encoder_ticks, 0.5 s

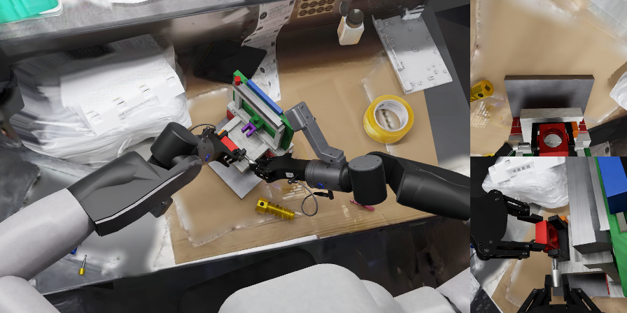R joints 13 67 -45 -126 96 20 -20, 368 -83 119, 50 61 -62, 34 -80 -50, 13. L joints -90 31 104 -100 86 -47 -9, 425 -32 144, 24 -44 -87, 89 45 2, 40. Camera 108 61 1099, 29 -10 -95, -34 -94 0
2193,2809,1533,613,3138,2279,1818,13,1026,2399,3228,914,3028,1512,1945,40

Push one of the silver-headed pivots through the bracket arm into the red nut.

2193,2809,1533,613,3138,2279,1818,0,1015,2389,3239,932,3062,1515,1999,0
